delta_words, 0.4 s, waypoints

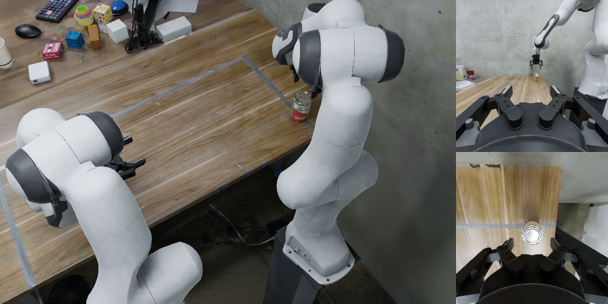R 260 1117 1079, 0 100 0, 54 0 -84, 85. L -279 1085 794, 84 0 54, 54 0 -84, 85. Camera 1264, 0 81 59, 100 0 0

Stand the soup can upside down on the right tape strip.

R up 2 near 1 tipaway 0 open 1 L right 0 tipaway 0 close 1
